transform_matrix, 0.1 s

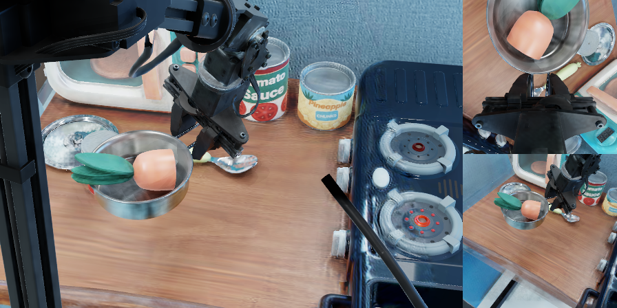R 320 -1 119, 17 31 -94, 47 81 35, 20. Camera -208 -164 590, 72 17 -67, 23 -97 0
matrix: -0.863 0.474 0.175 0.320 0.505 0.806 0.308 -0.001 0.005 0.354 -0.935 0.119; gripper: 0.020

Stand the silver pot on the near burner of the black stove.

matrix: -0.879 0.451 0.155 0.331 0.476 0.821 0.316 -0.039 0.016 0.352 -0.936 0.116; gripper: 0.000
